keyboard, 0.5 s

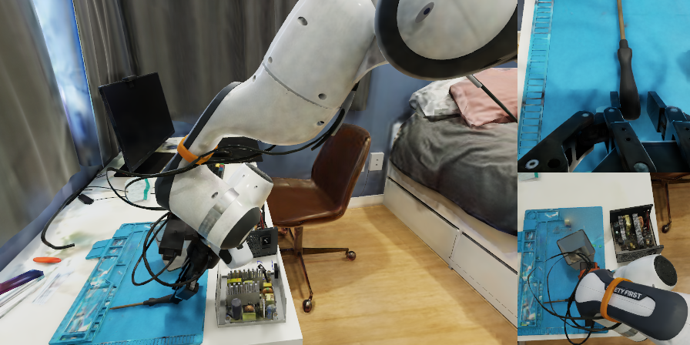R -198 507 498, -57 82 -6, -10 0 99, 28. Camera 535, -1 40 92, 100 2 0

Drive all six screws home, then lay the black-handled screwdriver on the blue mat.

> d42 r91 w5 z52
